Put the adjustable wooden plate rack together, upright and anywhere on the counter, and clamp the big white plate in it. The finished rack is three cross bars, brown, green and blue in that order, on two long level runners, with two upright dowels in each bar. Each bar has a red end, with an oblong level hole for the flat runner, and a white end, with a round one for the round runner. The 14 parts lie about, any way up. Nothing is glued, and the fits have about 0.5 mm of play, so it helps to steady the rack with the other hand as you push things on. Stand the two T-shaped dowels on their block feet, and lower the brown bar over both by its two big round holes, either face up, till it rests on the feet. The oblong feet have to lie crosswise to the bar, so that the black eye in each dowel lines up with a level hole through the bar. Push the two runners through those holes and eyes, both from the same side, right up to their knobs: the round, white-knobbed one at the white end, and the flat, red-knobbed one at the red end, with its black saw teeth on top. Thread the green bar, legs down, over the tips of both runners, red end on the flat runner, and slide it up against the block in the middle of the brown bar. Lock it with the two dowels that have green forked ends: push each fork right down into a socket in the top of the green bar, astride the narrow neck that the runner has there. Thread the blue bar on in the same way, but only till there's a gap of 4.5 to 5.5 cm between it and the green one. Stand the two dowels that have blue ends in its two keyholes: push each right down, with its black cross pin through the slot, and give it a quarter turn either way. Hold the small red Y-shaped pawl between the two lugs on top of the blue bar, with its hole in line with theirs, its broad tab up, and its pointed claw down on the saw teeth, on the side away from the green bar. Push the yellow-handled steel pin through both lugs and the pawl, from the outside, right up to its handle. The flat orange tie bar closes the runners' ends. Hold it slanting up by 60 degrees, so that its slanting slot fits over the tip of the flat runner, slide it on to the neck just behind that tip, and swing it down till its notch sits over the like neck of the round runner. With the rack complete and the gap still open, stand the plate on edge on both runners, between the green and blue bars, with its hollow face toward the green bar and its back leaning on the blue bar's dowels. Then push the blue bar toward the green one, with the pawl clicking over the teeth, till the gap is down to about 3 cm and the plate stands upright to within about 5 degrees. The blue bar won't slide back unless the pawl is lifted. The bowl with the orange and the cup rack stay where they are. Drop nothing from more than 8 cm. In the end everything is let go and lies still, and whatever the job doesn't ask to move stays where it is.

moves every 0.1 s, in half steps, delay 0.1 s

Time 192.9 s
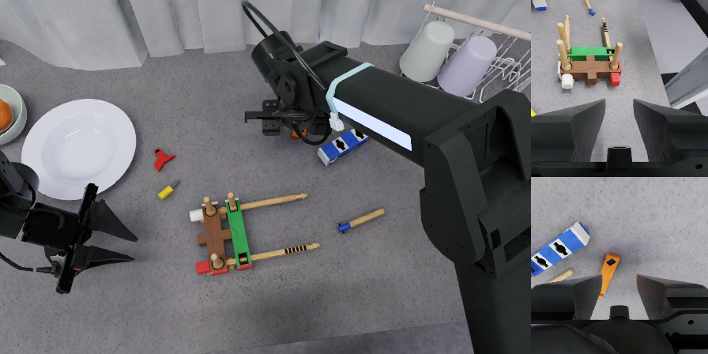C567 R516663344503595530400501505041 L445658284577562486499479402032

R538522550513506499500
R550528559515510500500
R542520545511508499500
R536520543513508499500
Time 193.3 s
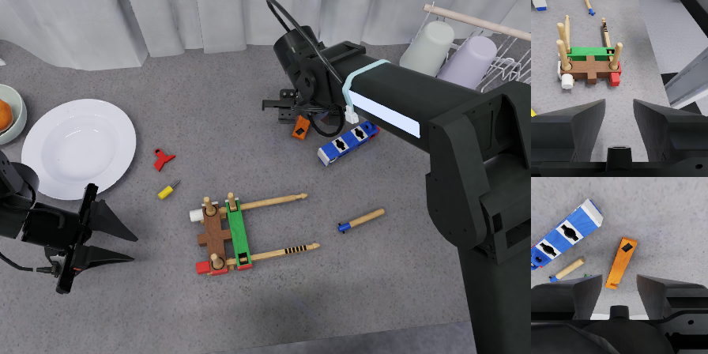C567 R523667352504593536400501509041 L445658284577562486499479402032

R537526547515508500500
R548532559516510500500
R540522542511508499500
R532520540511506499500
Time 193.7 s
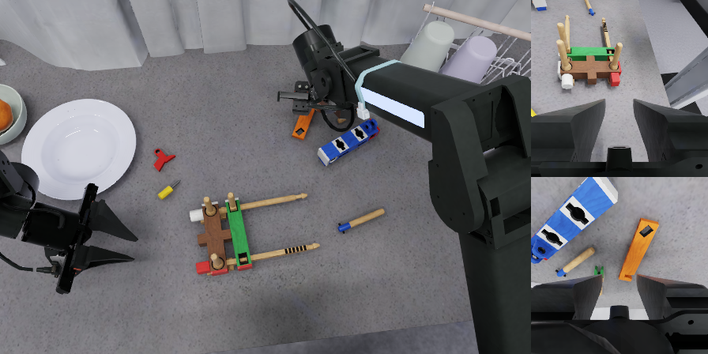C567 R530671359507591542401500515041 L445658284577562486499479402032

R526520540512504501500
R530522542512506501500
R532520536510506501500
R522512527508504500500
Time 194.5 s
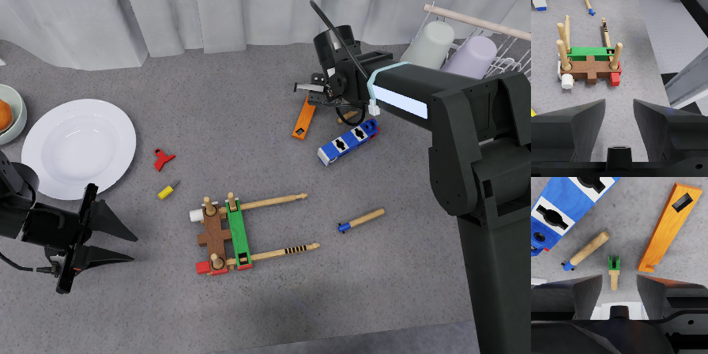C567 R537677368508587549402499519041 L445658284577562486499479402032

R514510516
R512510516506502500500
R513510514506502500500
R508506510
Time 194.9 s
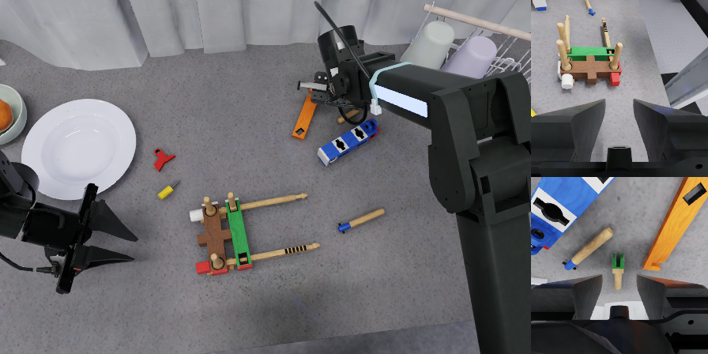C567 R539678370509586550402498520041 L445658284577562486499479402032

R507506506
R503504503
R503504503
R505504504
R505504504
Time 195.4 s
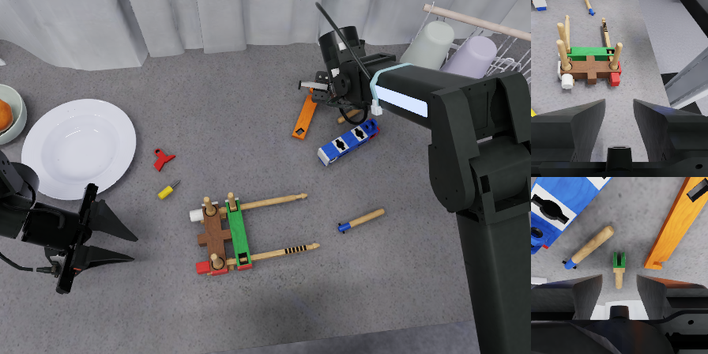C567 R539678371509586551402498520041 L445658284577562486499479402032

R503504503
hold
hold
hold
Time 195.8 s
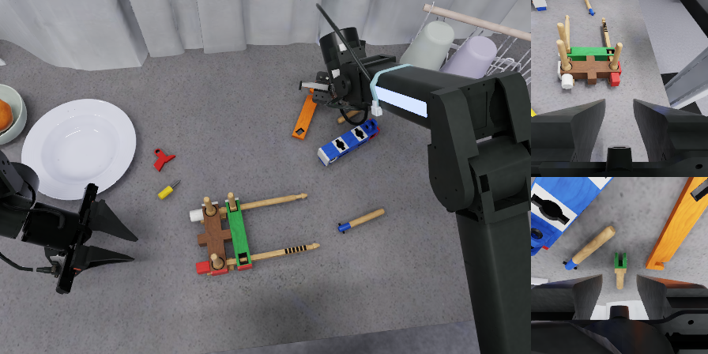C567 R539679371509585551402498521041 L445658284577562486499479402032

hold
R499502502
R501504504
R500508506
R502510507
R502512509
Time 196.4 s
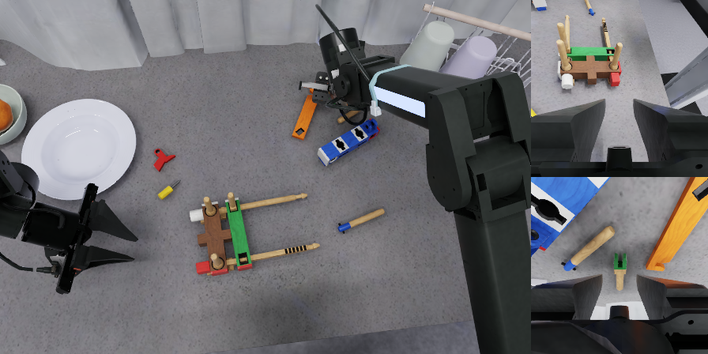C567 R540680371509585551402498521041 L445658284577562486499479402032

R502512509
R500512508
R500510508
R501510511
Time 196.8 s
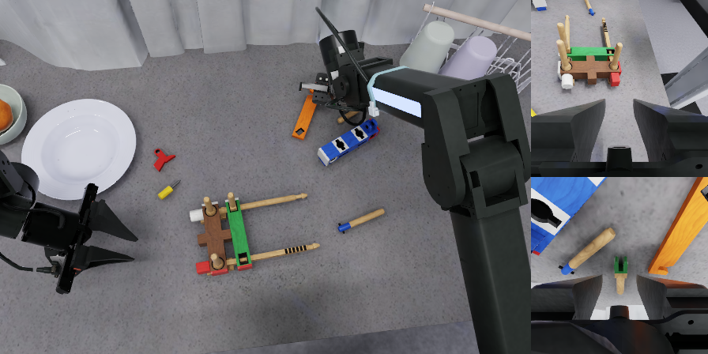C567 R540683373510585551402499521041 L445659284577562486499479402032

R501510511
R502512509
R500512508
R498512508
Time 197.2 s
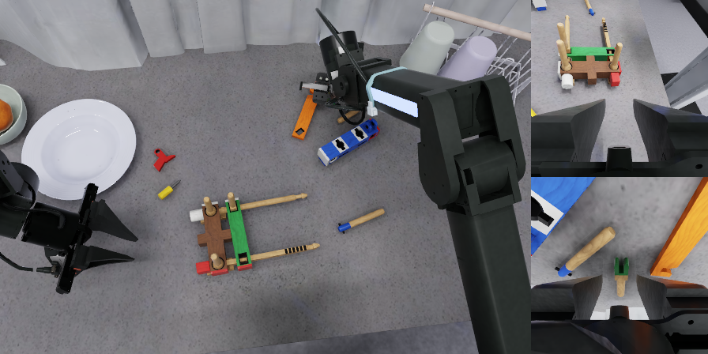C567 R540685375510585551402499521041 L445659284577562486499479402032

R498512506
R499512504
R499510502
R498508499
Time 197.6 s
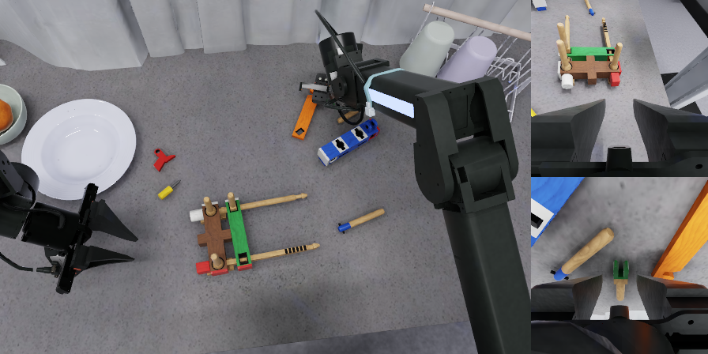C567 R541687376510585551402499521041 L445659284577562486499479402032

R498508501
R498508501
R498508501
R498508499
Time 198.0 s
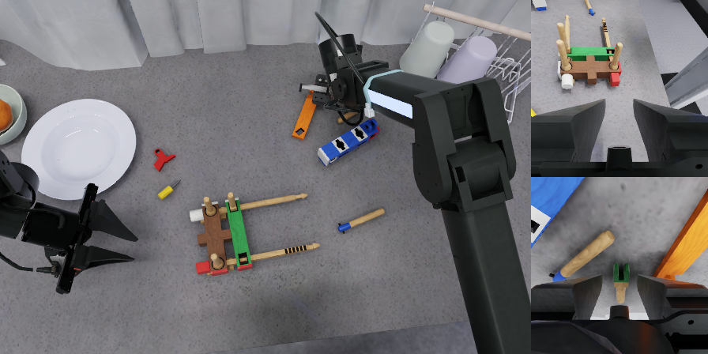C567 R541688376510585552402499521041 L445659284577562486499479402032

R499512498
R497512495
R497514495
R498514493
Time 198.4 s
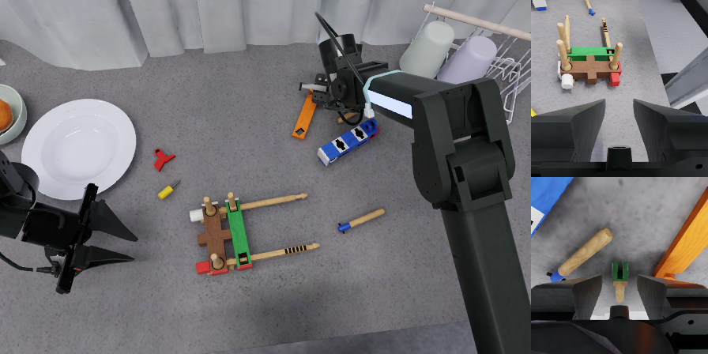C567 R540688377510584553402498521041 L445659284577562486499479402032

R500500500500500500500
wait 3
R499502496
R500502494496500501500
R498502491
R497500487493500502500
R497500489495498503500
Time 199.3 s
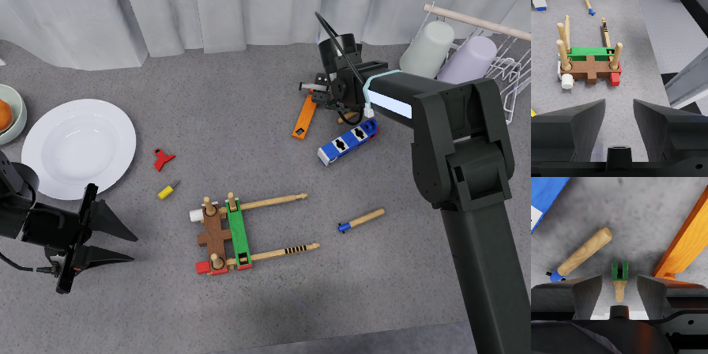C567 R540688377510585553402498521041 L445659284577562486499479402032

R498502491
R498502493496498501460
R497500495496500501460
R499500496498500501473
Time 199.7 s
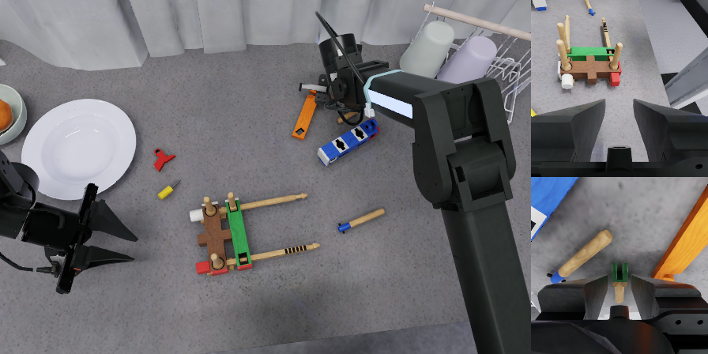C567 R540688376509586551402498521016 L445659284577562486499479402032

R499500498499500502485
R498500499499500502485
R498500499499500502485
hold
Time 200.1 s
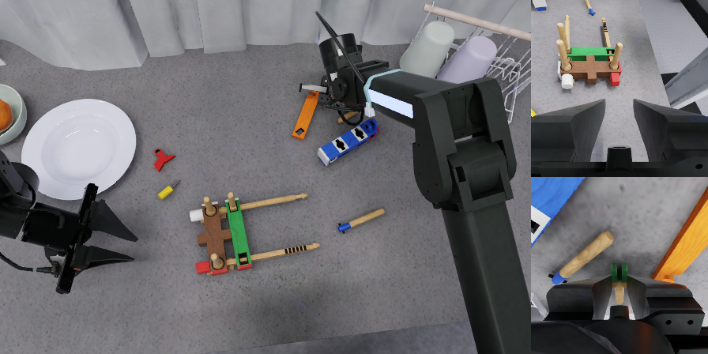C567 R540688376509586551402498521016 L445659284577562486499479402032

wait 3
R499486498 L502498501506504500500
R499472498 L504496501513508499500
R494456492502494501490 L508490502521512500500
R488446492506488502490 L512484503529514500500
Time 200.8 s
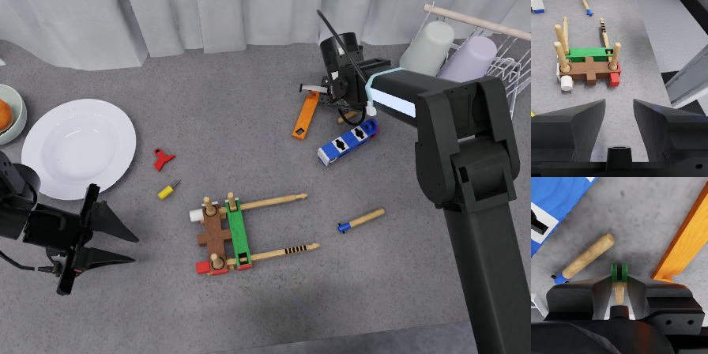C567 R540685373508587549402497520016 L446658284577562486495484401032

R474448482509476505490 L513482504535516499500
R464456471511468505490 L513484506540518499500
R456464463514462508490 L513484506542520499500
R452466462516458509490 L512484508542520499500
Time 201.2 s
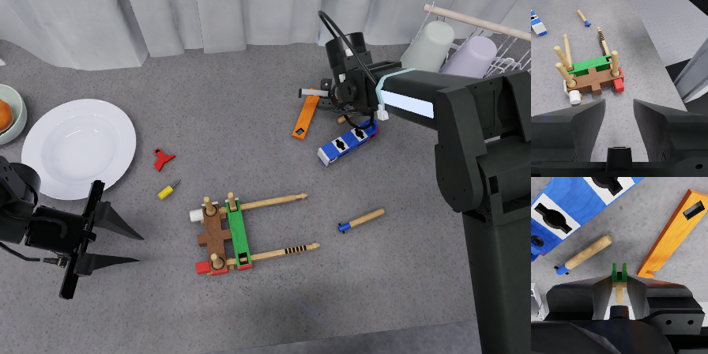C567 R535679366495586551400493503016 L449656284577564492485505401032

R451468461518456511490 L512482508542520499500
R449466461518456511490 L512482508542520499500
R449466461518456511490 L513482506542520499500
R449464461518456509490 L515482506544520500500
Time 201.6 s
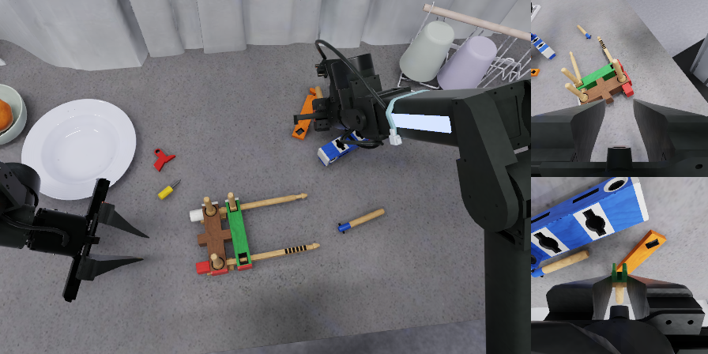C567 R528676356475582552404486477016 L452652285577564497474528408032

R449466459518456511490 L514482508544520500500
R450466457518456511490 L514480508544520500500
R450466457518456511490 L512480508544520500500
R450466457518456511490 L512480508544520500500
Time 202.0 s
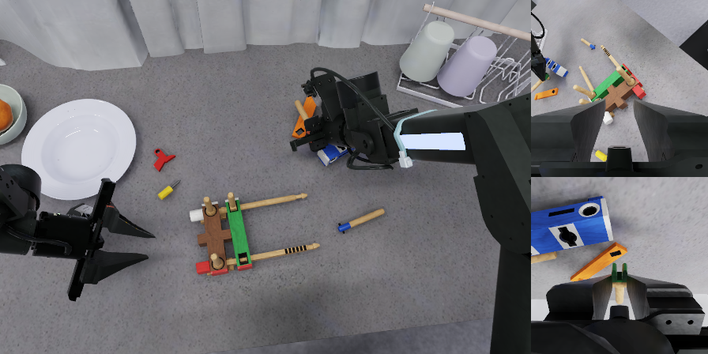C567 R519672346457577547414481452016 L455649285577563503464549421032

R448466455518454511490 L514482508544520498500
R451466453518454511490 L514480508544520498500
R449466453518454511490 L514480508544520500500
R449466451517456513490 L514478510546520500500
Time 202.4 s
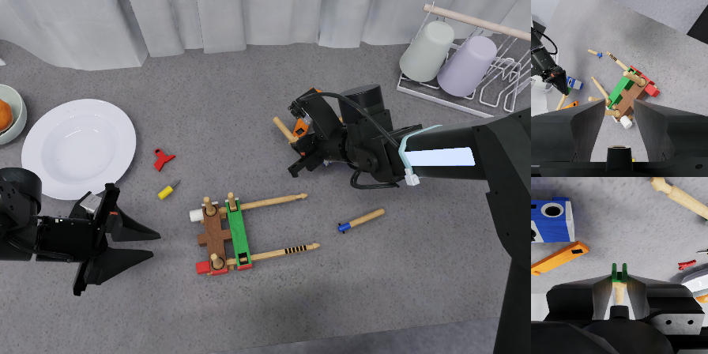C567 R511668336440570538432480429017 L457646285579561509456566439032

R450466449517456513490 L514478510546520498500
R452468449517456513490 L514478510546520498500
R450468449517454513490 L512480508542518499500
R450468447515454513490 L512480508540518499500
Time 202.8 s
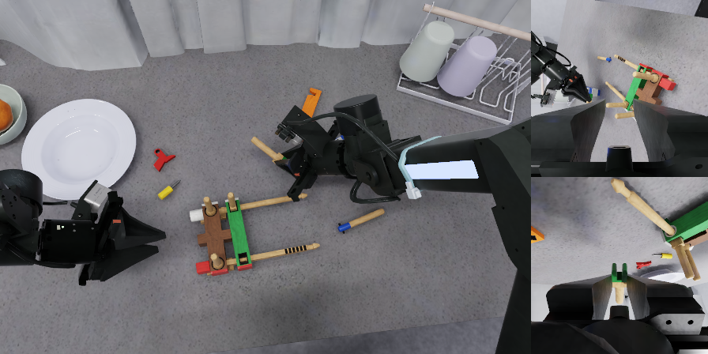C567 R503664326426563524455480413017 L460643285581557513451578462032

R451468445515454513490 L510482507535514499500
R454472442513456512490 L509484507530512498500
R454472440513456512490 L504488507521506500500
R454472440513454512490 L502490509513504499500
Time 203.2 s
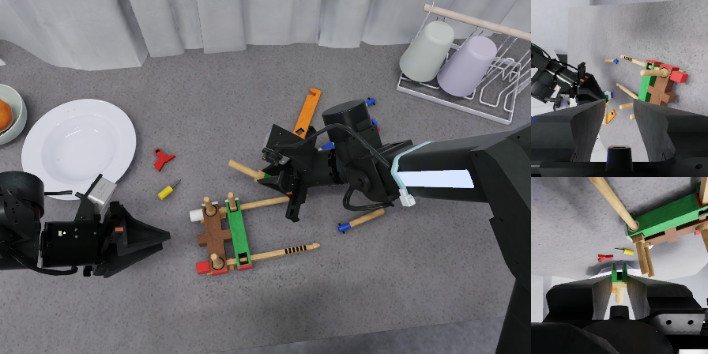C567 R494661315418557506481483403017 L462641285582554516450583476032

R454470442515454513490 L500492508508502500500
R456470442515454514490 L500492508508502500500
R458472441513456514490 L500494506506500500500
R461474446511460513490 L500494506506500500500
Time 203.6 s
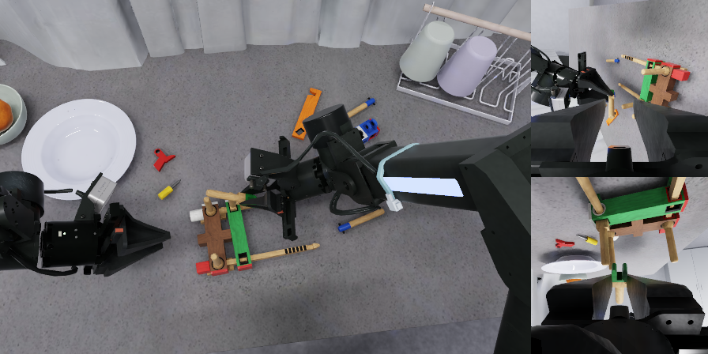C567 R486656304415551487509489401017 L462641286582554516449583478032

R471482461510470509490 L500494506
R477484469508476508490 L501496502
R481488472506478508490
R481488472504480507490
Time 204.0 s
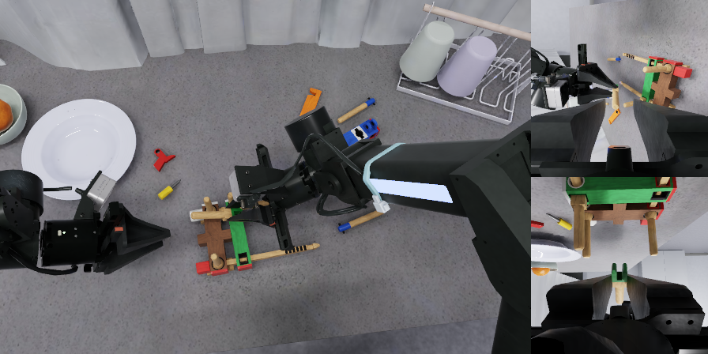C567 R481654298416549475525494403017 L462640286582554517449584480032

R484488477504482507490
R486490482505486505490
R488490484503488505490
R488492484503490505490
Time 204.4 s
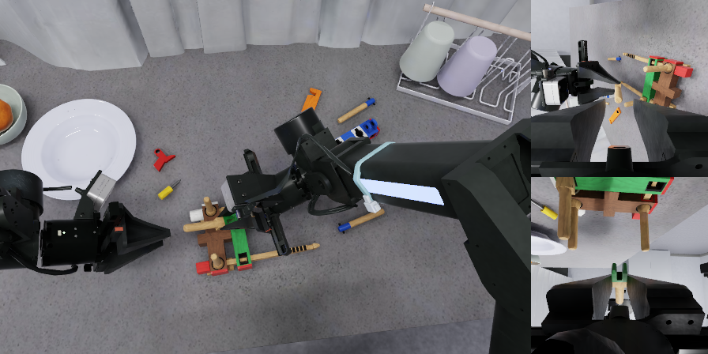C567 R479653294418548469533496406017 L462640286582554517449584480032

R488490484503490505490
R488490484503488505490
R491490487503490505490
R494494492501494504490
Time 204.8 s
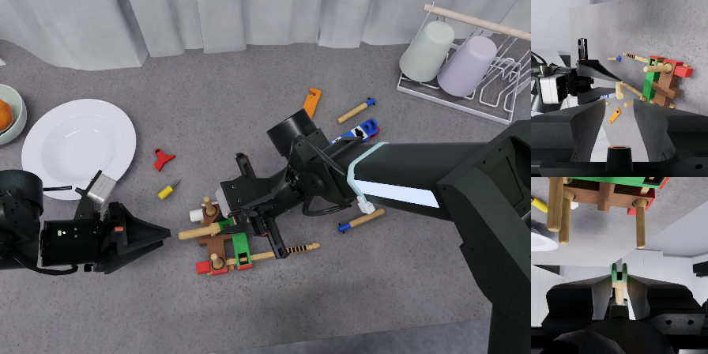C567 R477652292419547466538498407017 L462640286582554517449584480032

R497494497
R497494497
R497494497
R497494497
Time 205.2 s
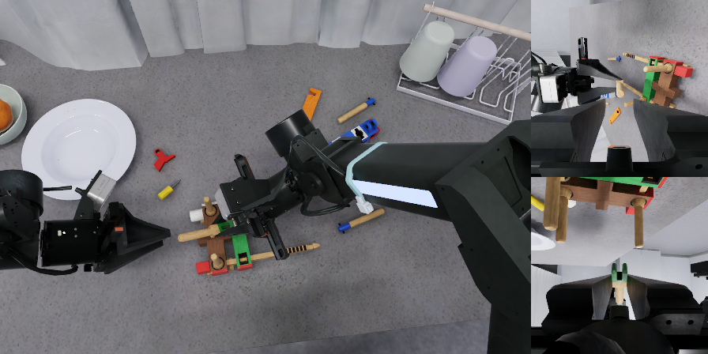C567 R477652292419547465538498408017 L462640286582554517449584480032

R496494499
R498496499
hold
hold
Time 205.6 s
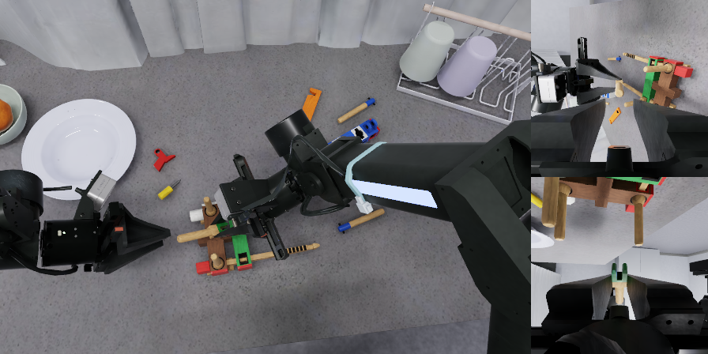C567 R477652291418546465539498408017 L462640286582554517449584480032

hold
L506504502
L513508504
L519512505
L519512505
L515510504
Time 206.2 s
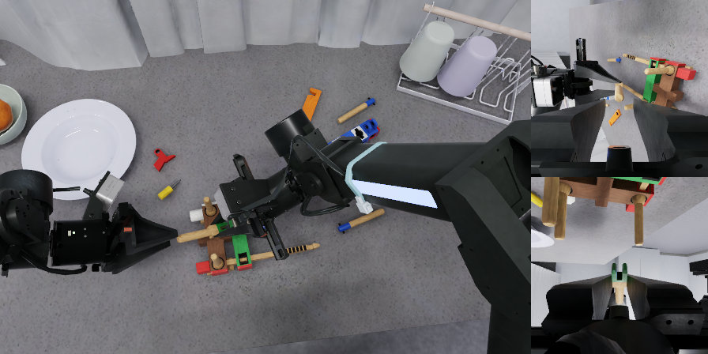C567 R477652291418546465539498408017 L465642287583554517449584480032

L513508506
L511508505
L513508506
L509506505
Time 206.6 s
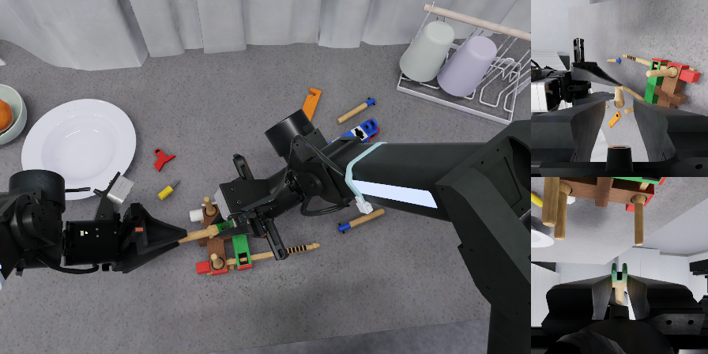C567 R477652291418546465539498408017 L468644287583554517449584480032

L509506505
L510506503
L506504502
hold
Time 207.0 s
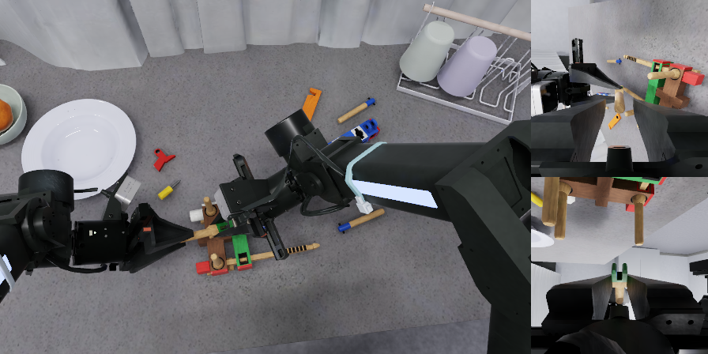C567 R477652291418546465539498408017 L470645287583554517450584480032

hold
hold
L499502502501500498467
L499502502500500500467
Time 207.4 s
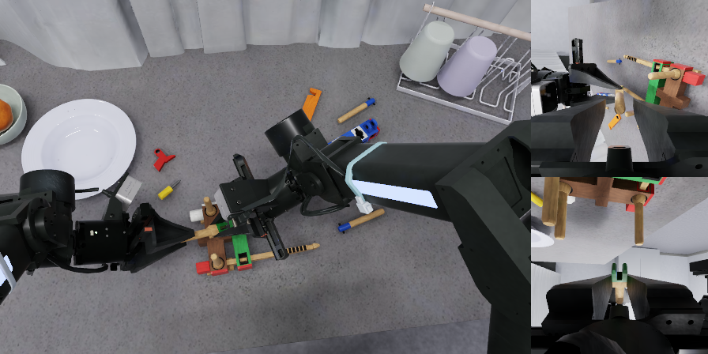C567 R477652291418546465539498408017 L470645287583554517450584480019

L499502502500500500481
L499502502500500500489
L499500502500500500489
L500500500500500500489
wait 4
R500500500500500500517
R500500500500500500517
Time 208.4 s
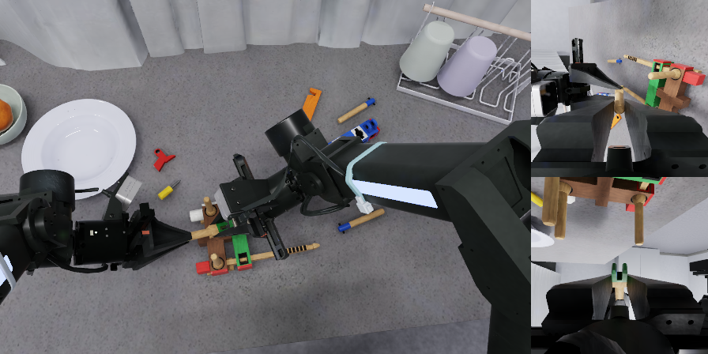C567 R477651291418546465539498408018 L470645287583554517450584480011

R500502500500500500514
hold
hold
hold
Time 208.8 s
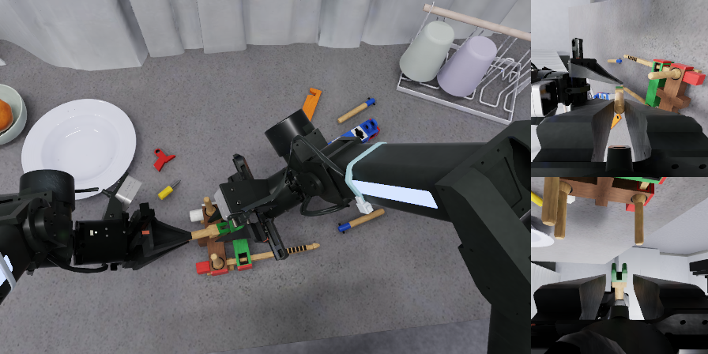C567 R477651291418546465539499408032 L470645288583554517450584480011

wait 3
R511494505
R522488510
R541482518
R554478521500504500500
R567480519497506497500 L504500501498502506490
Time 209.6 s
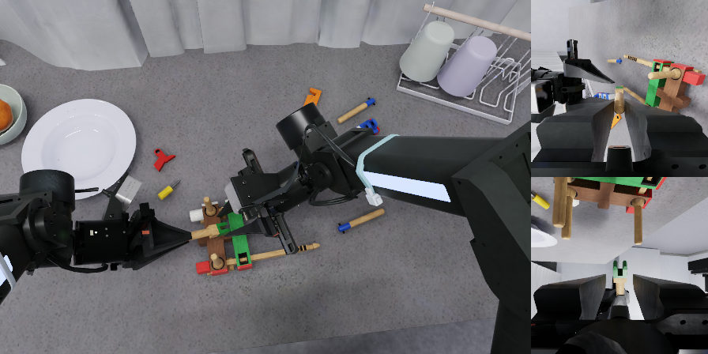C567 R484649295418546466538499407032 L470645288583554517450584480011

R572484516495508496500 L508498500497502510490
R561490511495508496500 L509496498495502511490
R562494509495510496500 L511494497494502515490
R568494510495510495500 L513494497492502521490
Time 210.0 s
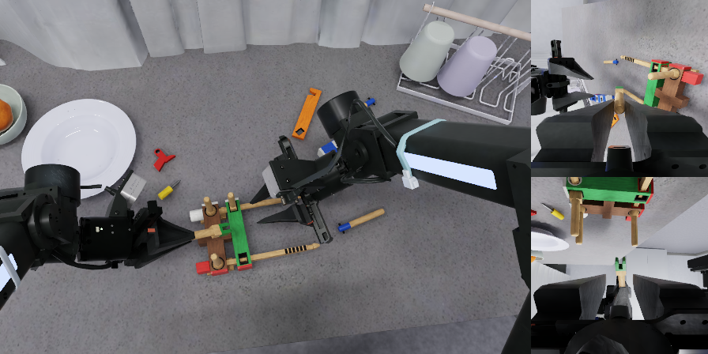C567 R496647298417547470532496405032 L471645288579560515444580479011

R572494511493512494500 L515496498492502521490
R572496510493512494500 L515500498490502522490
R575498508493514494500 L516502496489502526490
R572498510493512494500 L516502496489502526490
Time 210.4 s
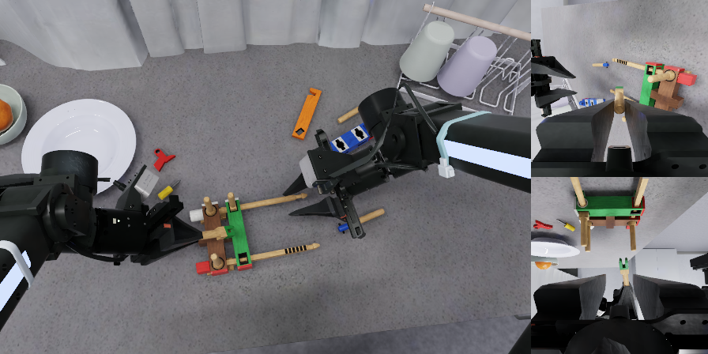C567 R510646301416548476523492403032 L475645287570571509432570476011

R572498510494512492500 L516504496490502528490
R575498508494512492500 L518508497487504532490
R559498506495510495500 L514508495489502526490
R547498503495508495500 L514514495488502528490
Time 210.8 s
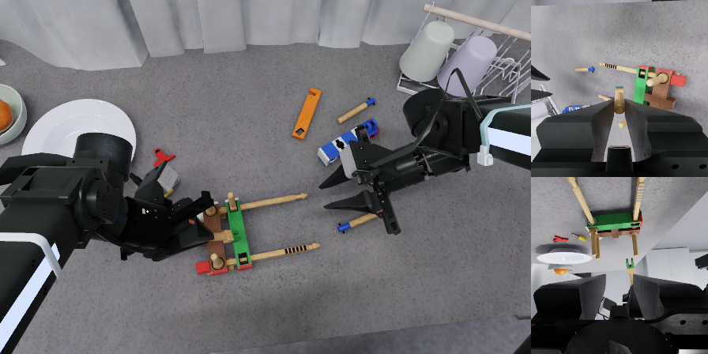C567 R523646304415550482514489402032 L479645287557582503421556476011

R543496502497506495500 L516520494487502534490
R533496501497504495500 L522524496485504537490
R515498498 L522528494485502539490
R502498494 L519534493484502541490
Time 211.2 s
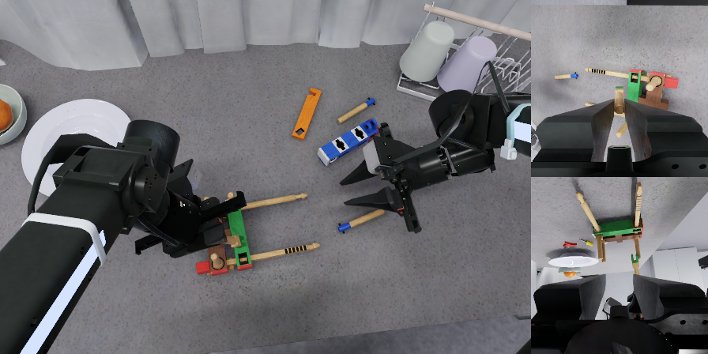C567 R528646305415551485511488401032 L483650287538592495410535475011

R501500496 L516534494485502539490
R501500496 L508524494488500528490
R501500496 L504520495492500523490
L503518497492500521490
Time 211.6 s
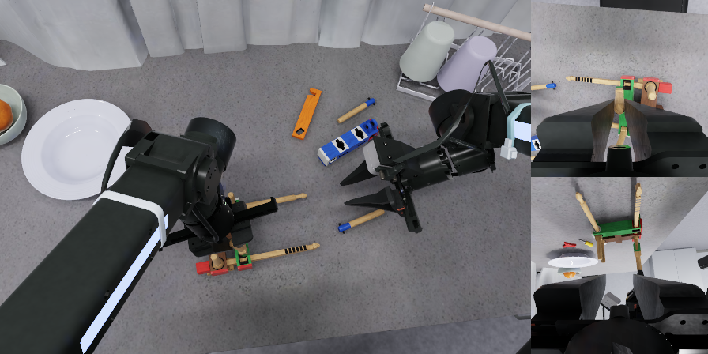C567 R528646305416551484511488401032 L486654286521597487405517475011

L505520497493500519490
L504518495493500517490
L499510498497500512490
L499510498497500512490
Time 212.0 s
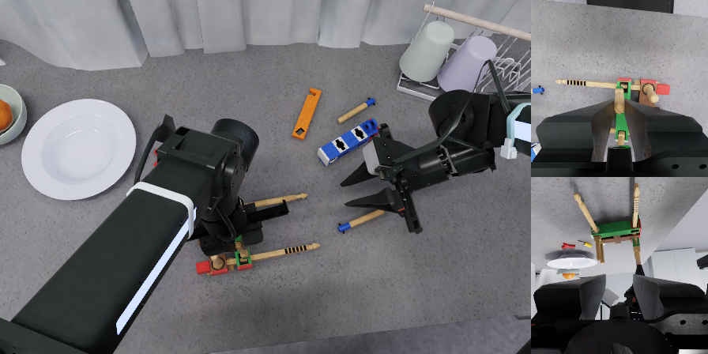C567 R528646304416552484511487401032 L488658286512598484403508476011

L501512498497500512490
L501516496494500513490
L502514494495500511490
L497508495498500508490
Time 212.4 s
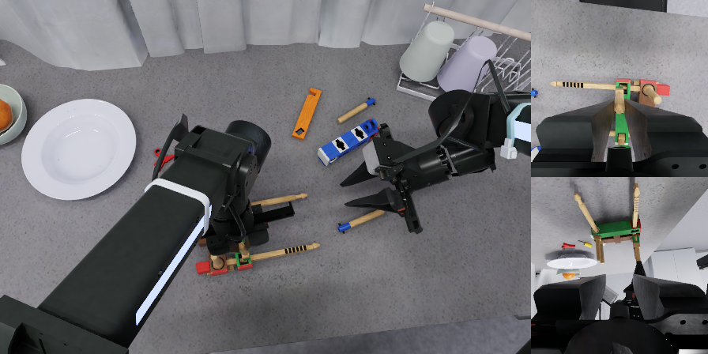C567 R528646304416552484511487401032 L489660286507598482403503477011

L495504496498498506490
L494502498
L495502496
L495502496
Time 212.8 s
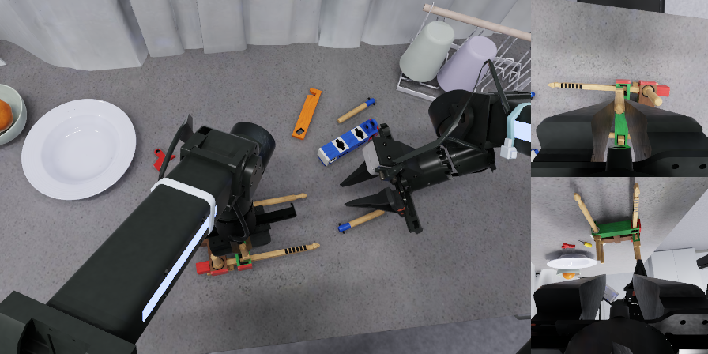C567 R528646304416552484511487401032 L489660286506598482403502477011

L495502496
L497502497
hold
hold
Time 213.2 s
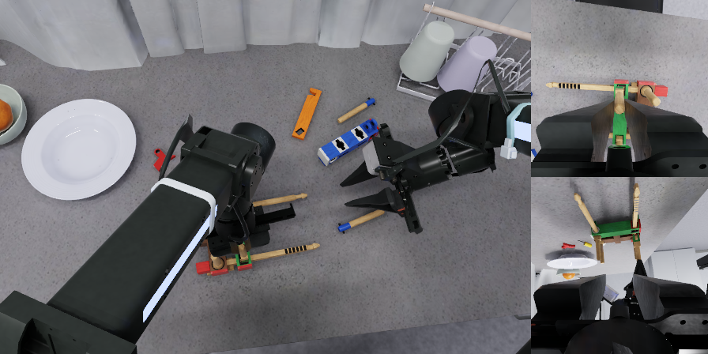C567 R528646304416552484511487401032 L489660286505598482403500476011

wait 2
L498506499502502501490
L498512501501504502490
L499510502
L501504502
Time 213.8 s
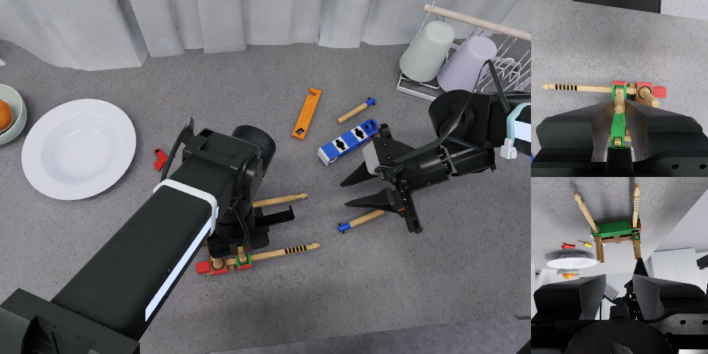C567 R528646304416552484511487401032 L488662285503598481403499477011

hold
hold
hold
hold
hold
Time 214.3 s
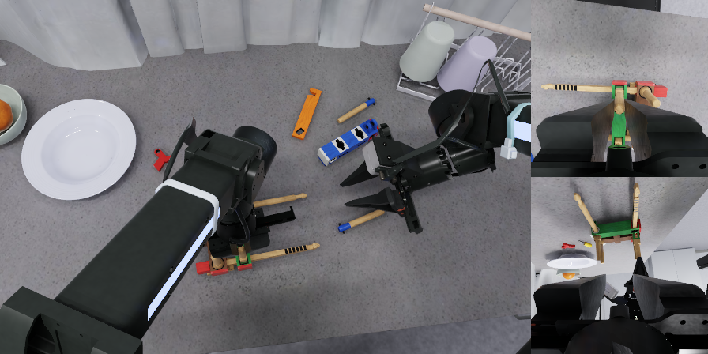C567 R528646304416552484511487401032 L488662285503598482403499477011

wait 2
L498502499
L496506501
L496510501
L493512502500502500490
